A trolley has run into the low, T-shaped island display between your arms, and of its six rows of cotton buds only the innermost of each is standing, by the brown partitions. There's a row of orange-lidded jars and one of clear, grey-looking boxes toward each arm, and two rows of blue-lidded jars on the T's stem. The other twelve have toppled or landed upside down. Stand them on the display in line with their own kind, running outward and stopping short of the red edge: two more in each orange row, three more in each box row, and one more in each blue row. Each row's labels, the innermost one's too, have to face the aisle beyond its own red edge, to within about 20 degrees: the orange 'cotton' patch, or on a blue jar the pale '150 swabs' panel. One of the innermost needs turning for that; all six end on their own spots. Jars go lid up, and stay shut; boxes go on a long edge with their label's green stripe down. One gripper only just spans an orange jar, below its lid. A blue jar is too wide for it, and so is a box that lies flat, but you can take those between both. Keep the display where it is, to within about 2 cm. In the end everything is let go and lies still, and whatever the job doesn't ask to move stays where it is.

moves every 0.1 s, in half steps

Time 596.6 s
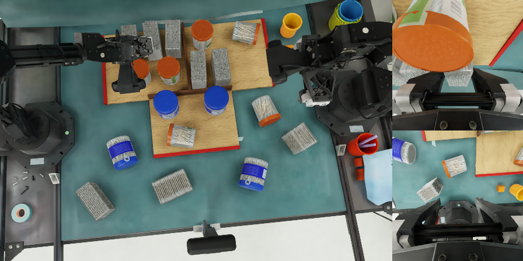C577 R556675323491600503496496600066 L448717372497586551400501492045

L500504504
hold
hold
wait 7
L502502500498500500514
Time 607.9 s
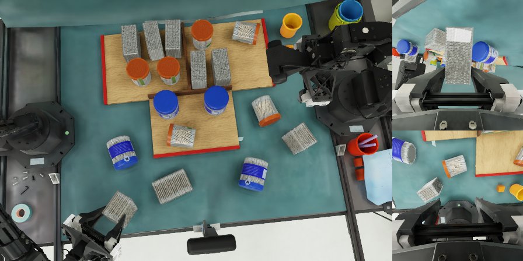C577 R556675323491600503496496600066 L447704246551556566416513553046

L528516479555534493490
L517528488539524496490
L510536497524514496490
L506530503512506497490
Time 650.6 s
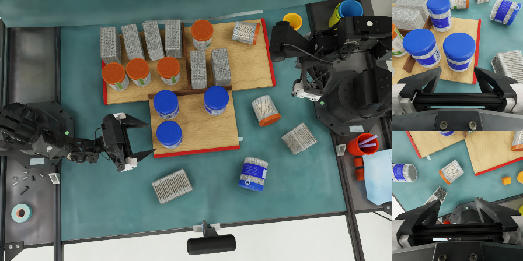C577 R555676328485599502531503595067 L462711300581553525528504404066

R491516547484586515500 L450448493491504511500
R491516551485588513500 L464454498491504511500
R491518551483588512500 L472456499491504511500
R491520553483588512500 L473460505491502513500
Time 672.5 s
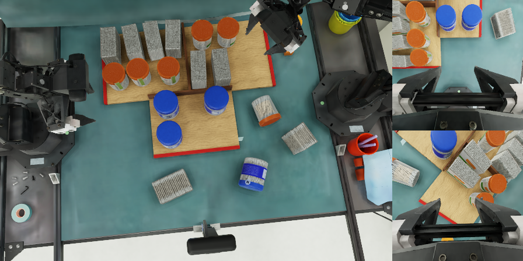C577 R537685352454588487429472564066 L435673312541591506509503400066

R535498353542418466500
R534510361542418466500
R533526373544418464500
R529536384546420464500
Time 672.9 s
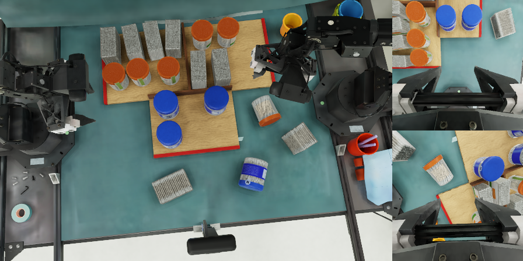C577 R543687326478597494403479513066 L435673312541591506509503400066

R524552400550424463500
R519564411552428461500
R512572443550444461500
R509580467548456461500
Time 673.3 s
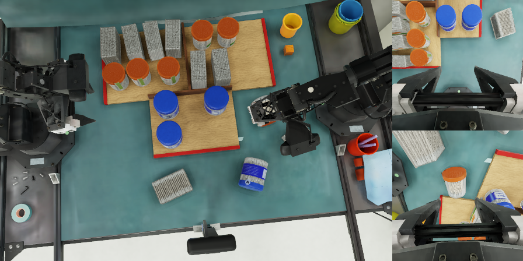C577 R548700311500598519405506470066 L435673312541591506509503400066

R504572496533478475500
R501560510515490489500
R501536512506498499500
R505522513
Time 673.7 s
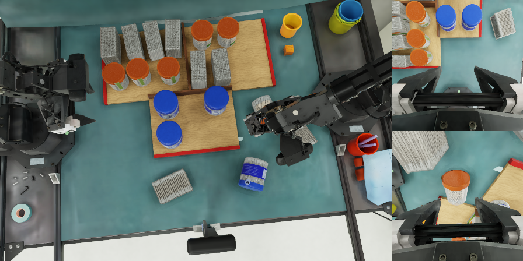C577 R547708311504596528408514464066 L435673312541591506509503400066

R507512509
R503508506
R505508507
R503508506
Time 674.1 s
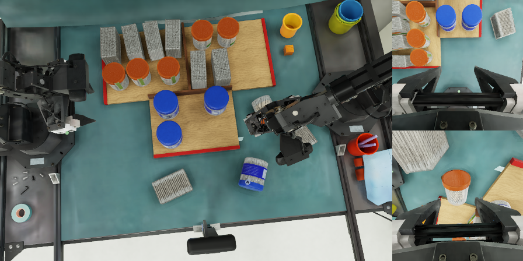C577 R548708311504596529408515464066 L435673312541591506509503400066

R505508507
R502504504
hold
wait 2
R501526508
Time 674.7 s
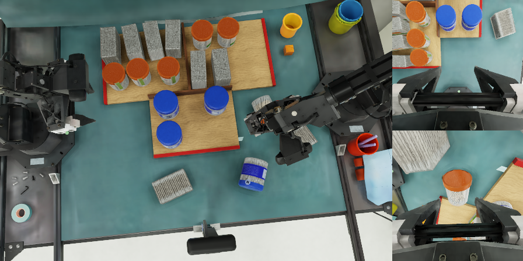C577 R548710312505595529408516465066 L435673312541591506509503400066

R504552519
R506566523
R506568525
R504554519
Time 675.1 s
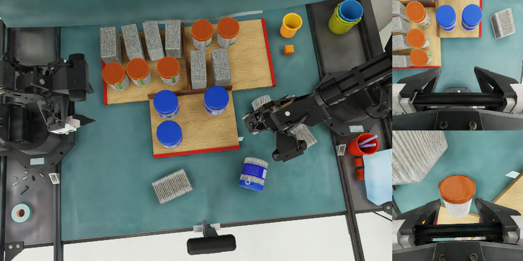C577 R549721315505596529408516465066 L435673312541591506509503400066

R503540514
R503522506
R502510504
hold
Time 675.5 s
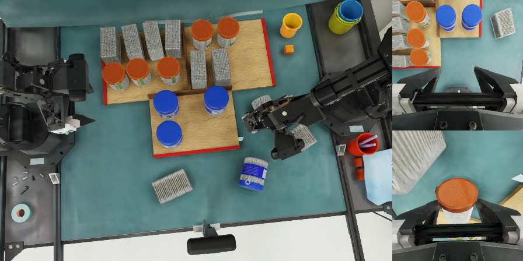C577 R549724317505596529408515465066 L435673312541591506509503400066

hold
R502500502500500500472
R502500500500500500472
R502500500500500500481
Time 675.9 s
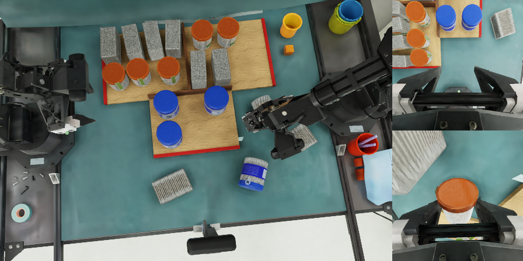C577 R549725317505596529408515465058 L435673312541591506509503400066

R500498500500500500481
R500500500500500500481
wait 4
R494470497498500504490
R488444495497500506490
R489436507504518522490
R492442517510534537490
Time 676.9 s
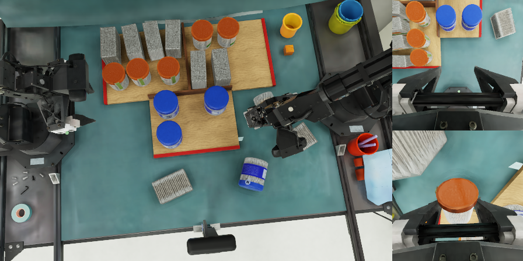C577 R549717318500595530404509473058 L435673312541591506509503400066

R491448531513546548490
R492454537513550550490
R490460541513552550490
R488462543511552549490
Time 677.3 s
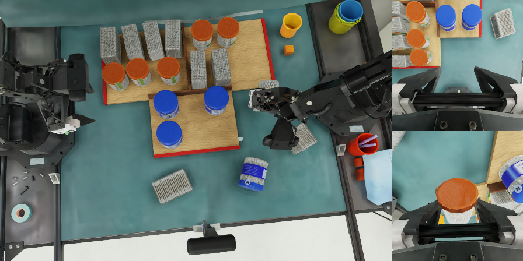C577 R547710325484590541402480507058 L435673312541591506509503400066

R489466547509552549490
R487464551507554551490
R489466555507556551490
R487468555505554553490
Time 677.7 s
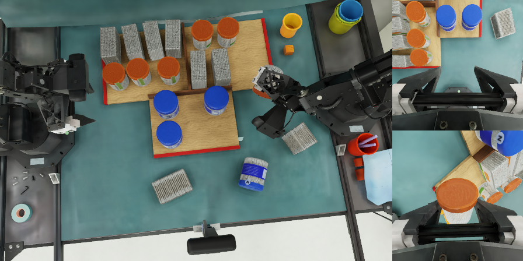C577 R545704335474581552422451538058 L435673312541591506509503400066

R489468555505554553490
R489468555505554553490
R486470557505552555490
R486470559503552555490
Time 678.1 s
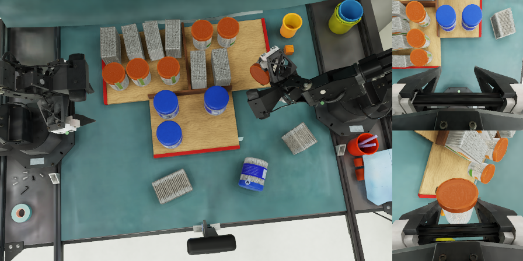C577 R543699345469571564460430559058 L435673312541591506509503400066

R488474559503550555490
R488478559503550555490
R488478559505548555490
R488478559504548557490
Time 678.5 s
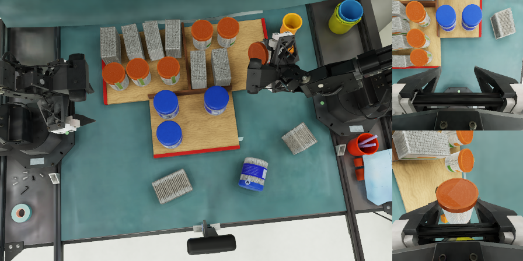C577 R542695356469559574508424564058 L435673312541591506509503400066

R488478559502546557490
R488478559502544559490
R490480561502542560490
R490482561504542561490
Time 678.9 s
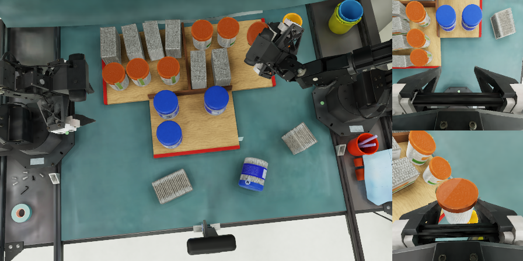C577 R541691367472548583554437555059 L435673312541591506509503400066

R488482561504540563490
R486482561504538563490
R484484561502534564490
R484484563501534566490
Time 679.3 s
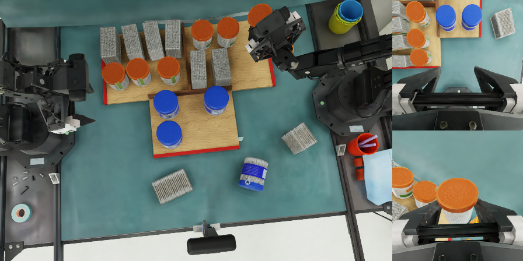C577 R542689378476538589587467537059 L435673312541591506509503400066

R487498555502530564490
R489510551500526562490
R491546531500514540490
R496578518502506518490
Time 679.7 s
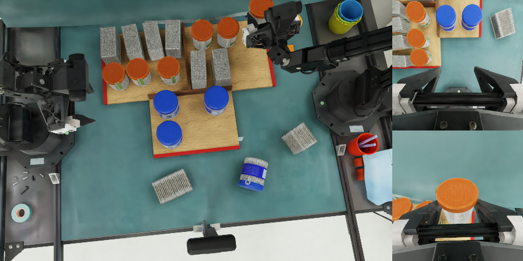C577 R542695385479533592597500523059 L435673312541591506509503400066

R495592506
R496588502
R496572502
R494558501
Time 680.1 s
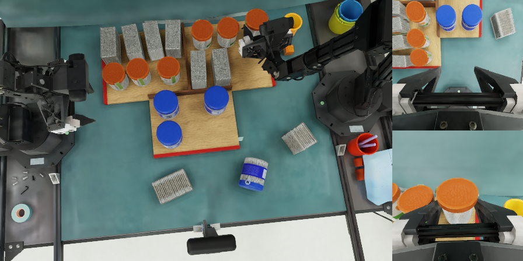C577 R542710386478532592597500523059 L435673312541591506509503400066

R492540501
R492528501504498502490
R496514502504498502490
R500504502
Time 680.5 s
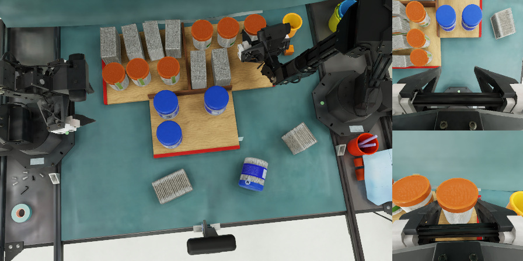C577 R542715386478531592597500523059 L435673312541591506509503400066

hold
hold
hold
hold
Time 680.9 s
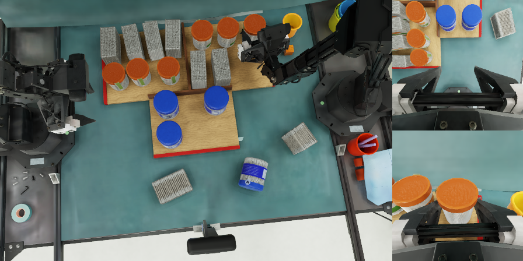C577 R542715386477531592597500524059 L435673312541591506509503400066

R500500500500500498514
R500500500500500498509
R502500500500502498507
hold
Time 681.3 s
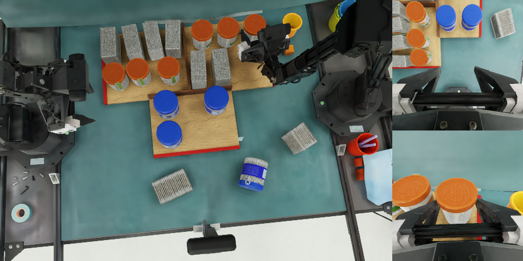C577 R542716386478531592597500523066 L435673312541591506509503400066

hold
hold
R502488478500500502500
R506476456500498504500
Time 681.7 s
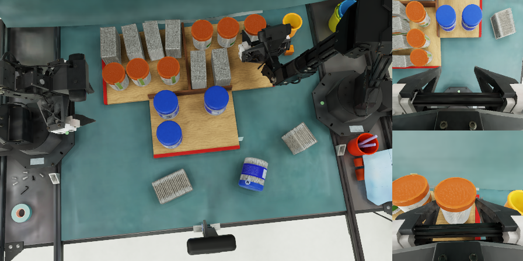C577 R543715384479531593598500522066 L435673312541591506509503400066

R509464433502496502500
R514462421502496498500
R512454439500498480500
R506446462497502466500
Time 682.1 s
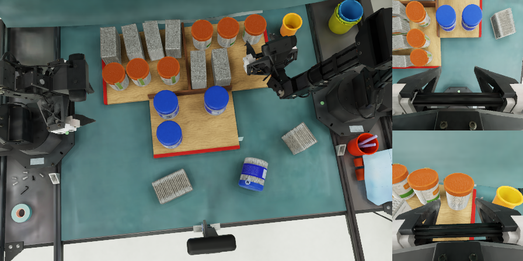C577 R545708373480532593596489525066 L435673312541591506509503400066

R505444486490508459500
R503446494482510458500
R500452500472508459500
R499456506466508460500
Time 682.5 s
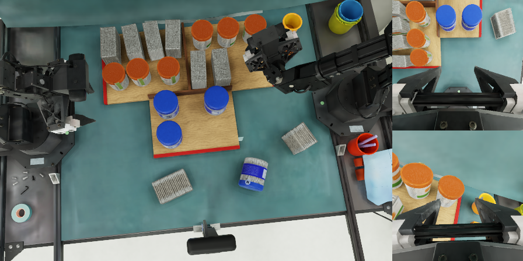C577 R546700373497546589588460524066 L435673312541591506509503400066

R499458512459504466500
R497458512455498469500
R492458515452492475500
R488458517450486481500
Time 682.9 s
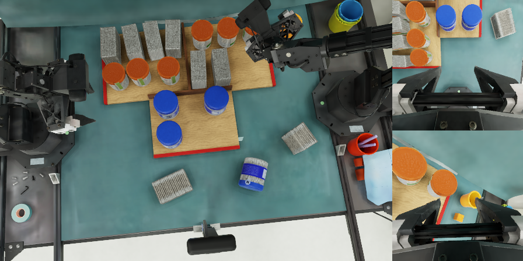C577 R547696376510568573574446540066 L435673312541591506509503400066

R486458519449478487500
R484456521448472493500
R482458520452466501500
R482460522455462506500
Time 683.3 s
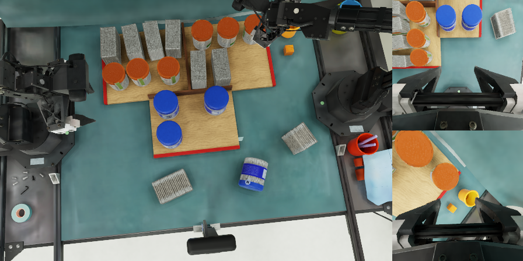C577 R548692379508587548556456570066 L435673312541591506509503400066

R480464524461456512500
R481466526464452517500
R481470526468448523500
R481472528471448527500
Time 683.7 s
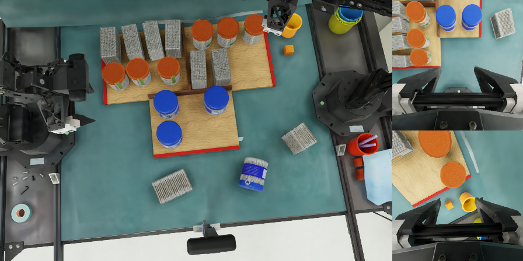C577 R548691382493597524528479594066 L435673312541591506509503400066

R481482530477448532500
R481492528481448534500
R482508524485456533500
R484520521487464529500
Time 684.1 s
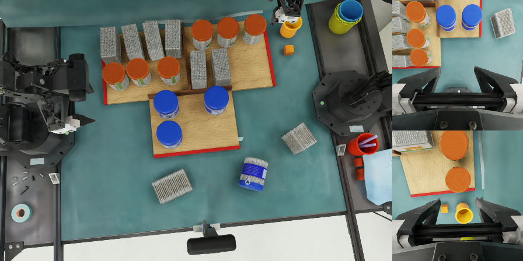C577 R547692384473596504497495600066 L435673312541591506509503400066

R486532515492482519500
R493540509497496512500
R493526507499502506500
R491510505
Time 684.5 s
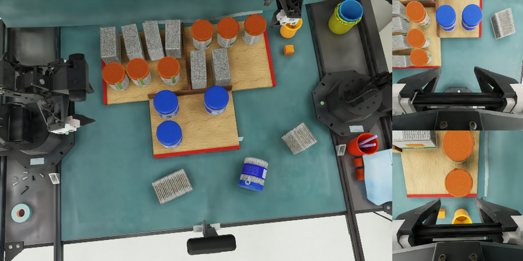C577 R547698385469595499491498600066 L435673312541591506509503400066

R491498507
R491496507
R491496507
R491496507
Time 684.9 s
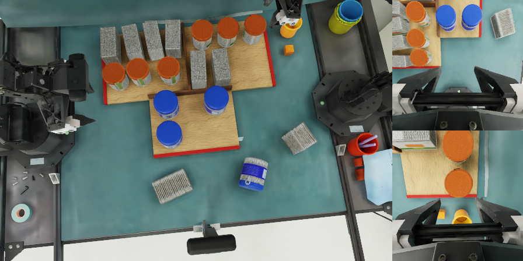C577 R547698385468595499491498600066 L435673312541591506509503400066

R494496503
R496496504
R498496504
R498496504
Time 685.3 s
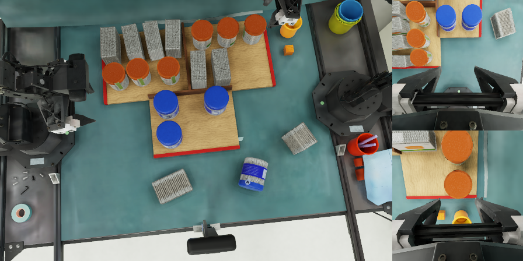C577 R546698386467594500492498600066 L435673312541591506509503400066

R498496504
R498498502
R498496502
R498498502
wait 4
R502522500
R506546501
R506566499
R503574494
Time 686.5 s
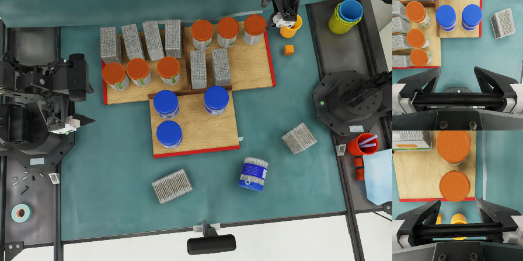C577 R546704387466594501492496600066 L435673312541591506509503400066

R488558495
R476540496500500500500
R471522491
R471510489
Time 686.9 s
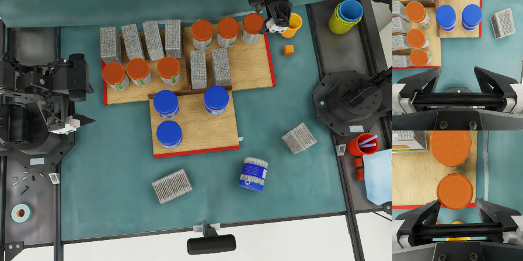C577 R542710387466594502492495600066 L435673312541591506509503400066

R483508486496500498500
R497510486
R501508488
R503508490
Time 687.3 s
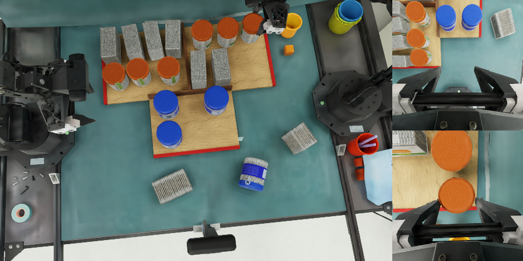C577 R541710387466594501492496600066 L435673312541591506509503400066

R503508488498498498472
R501508488498498498472
R503508490496498498477
R503506490496498498477
R503508488498498498477
R501506492
R501504492
R501504492
R501504492
R501506494
R501504494
R501504494
R501504494
R501506492
R501506492
R501504494
R501504494
R501504494
R501504492
R501500492498514500490
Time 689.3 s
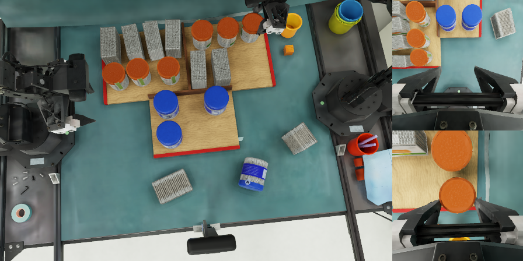C577 R541710387466594502494496600062 L435673312541591506509503400066

R503496488498528500490
R505496486500548500490
R507496489500560498490
R505496490500564500490
